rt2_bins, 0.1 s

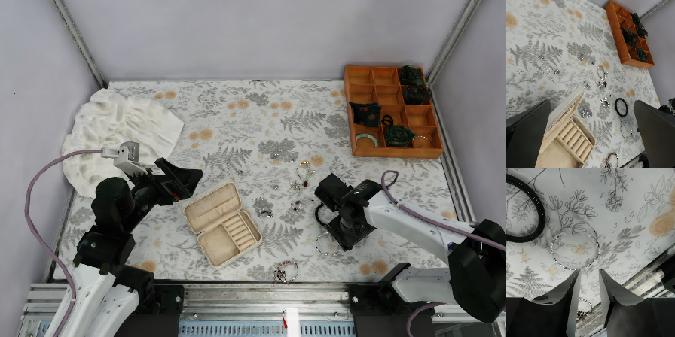R 142 -191 57, 13 -17 -98, -83 -55 -1, 21. L 235 188 243, 87 -44 -20, -23 -73 64, 92. Camera -180 10 971, 51 2 -86, 1 -100 -2

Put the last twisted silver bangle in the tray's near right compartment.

0 127 129 128 128 128 127 195 128 128 128 128 128 128 0
